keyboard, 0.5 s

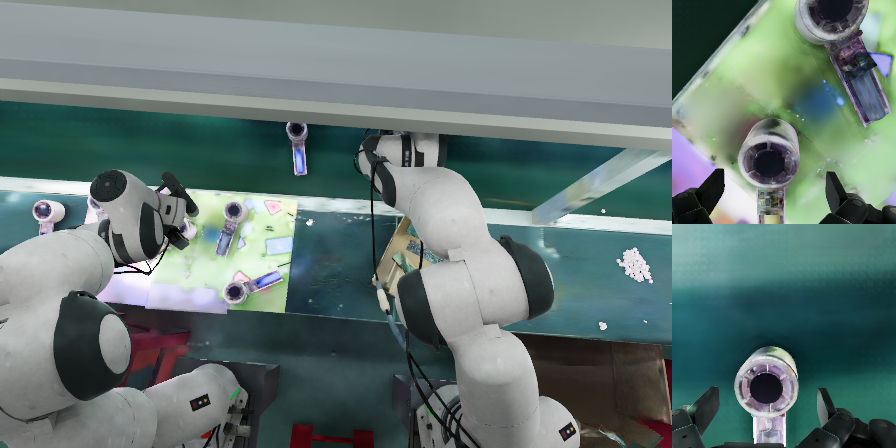R 186 1119 511, 3 98 20, 99 0 -17, 86. L -425 1104 268, 0 100 1, 63 0 -78, 88. Camera 1181, 0 97 25, 100 0 0

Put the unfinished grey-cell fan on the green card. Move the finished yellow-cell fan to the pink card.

R> f20 w1 x4 L> d1 f21 w1 x4
